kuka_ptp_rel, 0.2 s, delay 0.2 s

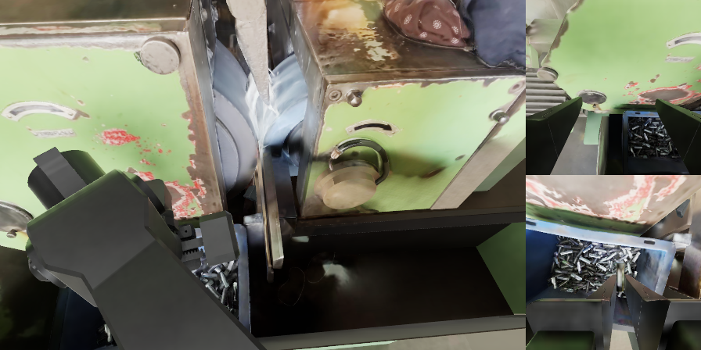R joints 42 112 95 -57 14 30, 349 12 236, 35 0 -94, 16 -99 6, 7. L joints 0 69 73 -43 1 0, 354 250 411, 78 -1 -63, -1 -100 1, 86. Camera 179 -101 640, 60 -5 -80, -8 -100 0

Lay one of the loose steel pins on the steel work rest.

R: PTP_REL {A1 -9.07, A2 -7.27, A3 -6.79, A4 -0.58, A5 6.11, A6 -5.06}
R: GRIP(0.0)
